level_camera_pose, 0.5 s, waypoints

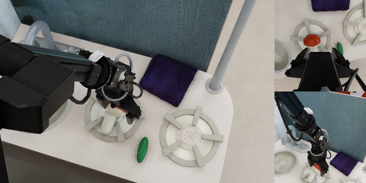R -35 633 267, 3 100 4, 83 0 -56, 56. Camera 721, 0 90 44, 100 0 0
R491658317503600504583500444056

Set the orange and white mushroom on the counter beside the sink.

R489660321504600505584499446056
